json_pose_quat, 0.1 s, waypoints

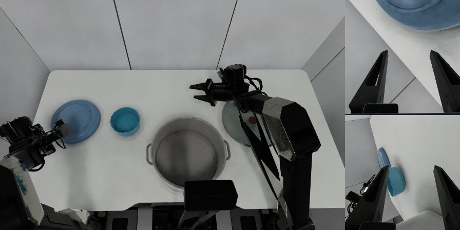R 470 -47 76, 37 80 -47, -19 -43 -88, 55. L 299 504 58, 58 33 -74, -65 -37 -67, 53. Camera 6 53 764, 47 -2 -88, -1 -100 1
{"right": {"position": [0.470, -0.047, 0.076], "rotation": [0.504, -0.837, 0.183, -0.111], "gripper": 0.055}, "left": {"position": [0.299, 0.504, 0.058], "rotation": [0.310, -0.807, 0.470, -0.179], "gripper": 0.053}}

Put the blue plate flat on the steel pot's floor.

{"right": {"position": [0.470, -0.048, 0.077], "rotation": [0.502, -0.837, 0.185, -0.116], "gripper": 0.056}, "left": {"position": [0.310, 0.501, 0.041], "rotation": [0.313, -0.804, 0.472, -0.183], "gripper": 0.054}}
